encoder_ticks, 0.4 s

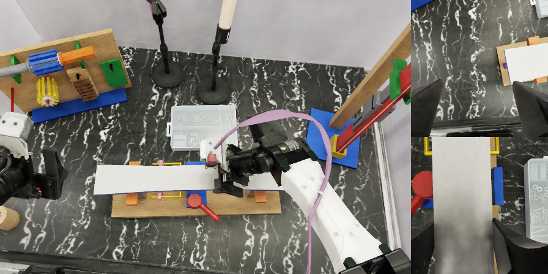R joints 24 96 76 -48 -49 -62, 286 -54 159, -10 79 -61, 99 12 0, 62. L joints 1 52 71 -60 4 4, 231 298 287, 76 -6 -65, -8 -100 0, 86. Camera 57 -41 893, 41 3 -91, 10 -100 1
2323,3143,2915,1502,1490,1344,62,2065,2642,2860,1367,2097,2091,86

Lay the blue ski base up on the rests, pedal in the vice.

2322,3156,2894,1525,1490,1342,21,2065,2642,2860,1367,2097,2091,86
